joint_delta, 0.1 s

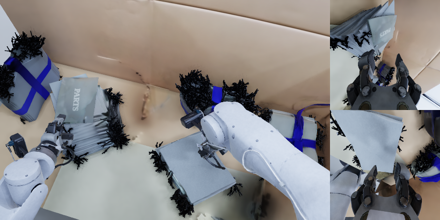R joints -153 97 129 -63 47 1 59, 468 -6 176, 0 0 -100, 74 -68 0, 50. L joints 117 -44 -115 -124 -67 35 27, 410 468 234, 81 19 -55, 54 13 83, 54. Camera 186 71 1028, 41 11 -90, 27 -96 0

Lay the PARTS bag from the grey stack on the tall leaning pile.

done
